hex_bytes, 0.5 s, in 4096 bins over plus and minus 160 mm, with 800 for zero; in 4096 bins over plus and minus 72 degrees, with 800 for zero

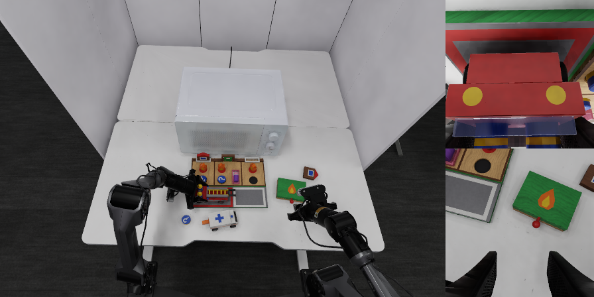R 300 879 309, -13 84 52, 97 0 24, 43. L -52 1026 411, 69 72 1, -1 0 100, 62. Camera 1073, 2 85 52, 100 -2 0

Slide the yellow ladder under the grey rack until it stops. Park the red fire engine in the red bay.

7FE80A7FC7FF8038088F28087FE7FF7FE8038017F1
